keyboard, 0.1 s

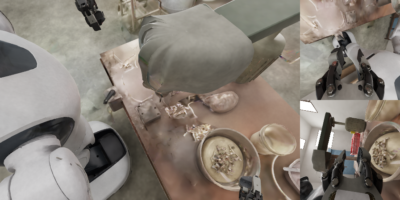R 339 570 -17, 41 1 91, 14 99 -7, 35. L -175 354 441, 30 89 -34, 24 -42 -88, 35. Camera 771, 0 90 43, 100 0 0

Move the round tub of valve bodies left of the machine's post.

R> d1 f1 s1 i2 e2 j3 x1 L> d2 f3 s11 k2 j2 x1
